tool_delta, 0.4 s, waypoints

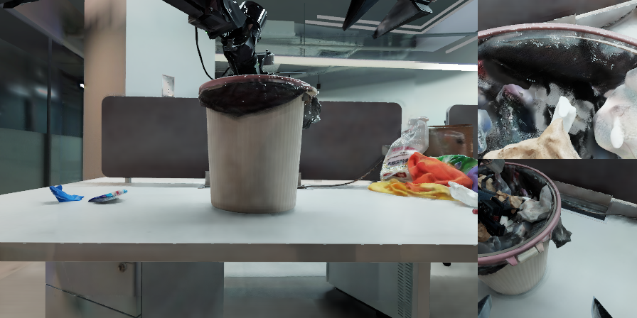R 211 -224 439, -34 49 81, 92 1 38, 68. L 42 -114 611, 27 53 81, 95 0 -32, 39. Camera 112, 0 1 100, 100 -2 0

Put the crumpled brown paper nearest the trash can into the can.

R502500500501501499501 L503497501501502500461
